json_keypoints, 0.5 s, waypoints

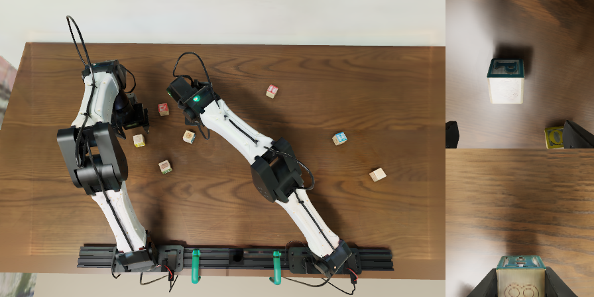R 437 102 56, 38 -2 -92, -1 -100 2, 30. L 367 314 75, -22 -6 -97, 26 -97 0, 70. Camera 27 37 896, 33 1 -94, 1 -100 0
{"right": {"points": [391.0, 104.2, 167.4, 436.8, 126.3, 55.9, 436.6, 76.8, 57.0]}, "left": {"points": [392.8, 321.8, 192.3, 378.4, 270.9, 75.5, 355.1, 358.1, 75.3]}}

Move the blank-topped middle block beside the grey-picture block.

{"right": {"points": [403.8, 111.5, 152.1, 450.8, 120.8, 41.6, 451.2, 100.8, 42.0]}, "left": {"points": [392.9, 321.7, 192.3, 378.4, 270.9, 75.5, 355.2, 357.9, 75.3]}}
